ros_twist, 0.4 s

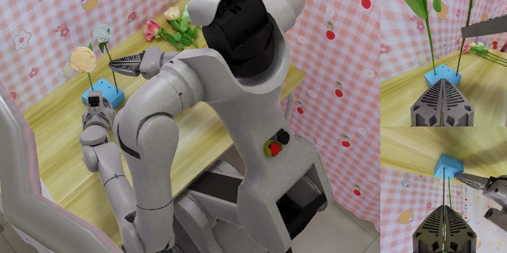R 456 -9 186, 81 51 -29, -53 85 0, 4. L 459 58 57, 67 -53 -53, -62 -78 0, 0. Base. Camera -427 523 1356, 39 -39 -84, -70 -71 0

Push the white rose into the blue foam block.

right_twist: {linear: {x: 0.000, y: 0.000, z: -0.011}, angular: {x: 0.00, y: 0.00, z: 0.00}}
right_gripper: {position: 0.000}
left_twist: {linear: {x: 0.000, y: 0.000, z: 0.000}, angular: {x: 0.00, y: 0.00, z: 0.00}}
left_gripper: {position: 0.000}
cmd_vel: {linear: {x: 0.000, y: 0.000}, angular: {z: 0.000}}
